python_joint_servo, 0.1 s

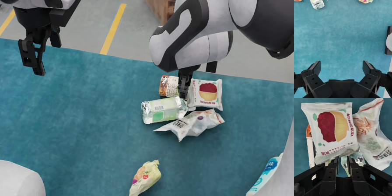R joints 9 21 12 -129 -8 148 75, 506 -57 82, -1 -1 -100, -100 6 1, 18. L joints -1 -40 -1 -153 0 113 46, 334 242 320, 0 2 -100, -100 4 0, 85. Camera -179 -65 829, 65 11 -76, 17 -99 0
right.servo_j([0.152, 0.361, 0.206, -2.243, -0.142, 2.585, 1.311])
right.gripper.move(0.018)
left.servo_j([-0.017, -0.700, -0.015, -2.671, 0.006, 1.972, 0.795])
left.gripper.move(0.085)

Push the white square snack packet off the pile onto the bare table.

right.servo_j([0.118, 0.349, 0.199, -2.287, -0.134, 2.622, 1.265])
